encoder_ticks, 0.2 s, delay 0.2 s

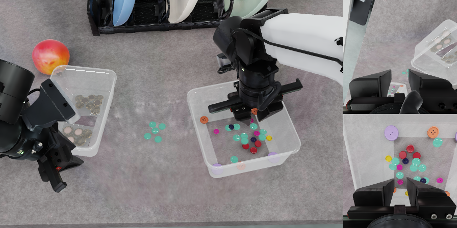R joints 29 113 75 -54 5 16, 311 -148 30, 3 -10 -99, -22 97 -10, 21. L joints -21 61 43 -50 17 38, 199 170 112, 22 -41 -89, 88 47 0, 29. Camera -116 -11 717, 54 3 -84, 0 -100 -3
2374,3328,2907,1429,2110,2226,21,1806,2746,2538,1484,2236,2476,29

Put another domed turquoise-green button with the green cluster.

2375,3336,2904,1430,2114,2230,20,1807,2745,2538,1488,2240,2476,29
